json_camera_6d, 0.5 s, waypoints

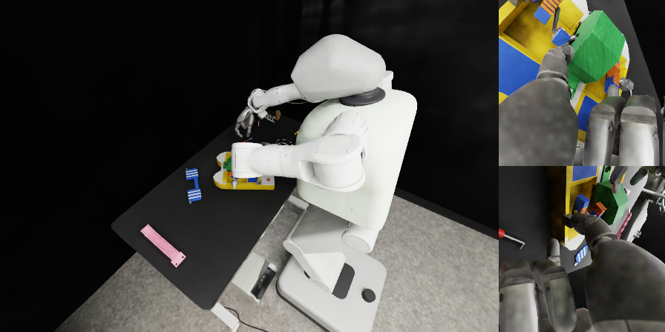R -25 -175 1281, 8 99 12, 78 1 -62, 29, tips -46 -77 197, -45 -116 198, -24 -79 96, -4 -83 91, 16 -88 80. L -13 -34 1157, -95 22 24, 1 -71 70, 66, tips -52 57 200, -52 135 200, -25 76 100, -5 79 94, 14 82 85. Camera 935, 0 -67 -74
{"right": {"position": [-0.025, -0.175, 1.281], "rotation": [0.616, -0.140, 0.775, 0.783, 0.009, -0.621], "gripper": 0.029, "thumb": [-0.046, -0.077, 0.197], "index": [-0.045, -0.116, 0.198], "middle": [-0.024, -0.079, 0.096], "ring": [-0.004, -0.083, 0.091], "little": [0.016, -0.088, 0.080]}, "left": {"position": [-0.013, -0.034, 1.157], "rotation": [-0.321, -0.667, -0.673, 0.010, -0.712, 0.702], "gripper": 0.066, "thumb": [-0.052, 0.057, 0.200], "index": [-0.052, 0.135, 0.200], "middle": [-0.025, 0.076, 0.100], "ring": [-0.005, 0.079, 0.094], "little": [0.014, 0.082, 0.085]}}

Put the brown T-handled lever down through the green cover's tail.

{"right": {"position": [0.005, -0.205, 1.335], "rotation": [0.327, -0.586, 0.741, 0.937, 0.095, -0.338], "gripper": 0.030, "thumb": [-0.046, -0.077, 0.197], "index": [-0.045, -0.116, 0.198], "middle": [-0.024, -0.079, 0.096], "ring": [-0.004, -0.083, 0.091], "little": [0.016, -0.088, 0.080]}, "left": {"position": [-0.012, -0.034, 1.157], "rotation": [-0.321, -0.667, -0.673, 0.011, -0.713, 0.701], "gripper": 0.069, "thumb": [-0.052, 0.058, 0.200], "index": [-0.052, 0.135, 0.200], "middle": [-0.025, 0.076, 0.100], "ring": [-0.005, 0.079, 0.094], "little": [0.014, 0.083, 0.085]}}
